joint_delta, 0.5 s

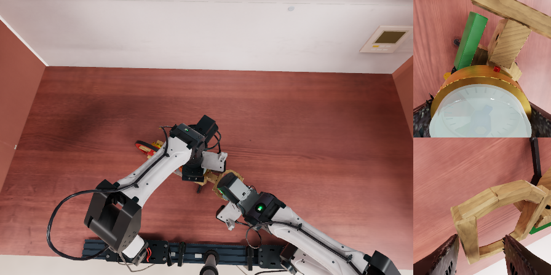R joints 50 70 41 -36 15 -104, 206 -66 109, 44 15 -88, 40 85 34, 43. L joints -33 102 78 -67 4 61, 267 62 119, -3 -7 -100, -100 6 3, 79. Camera 47 17 934, 38 2 -93, 4 -100 -1

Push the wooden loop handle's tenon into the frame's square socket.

R365343308706259420501 L498500500500500499459
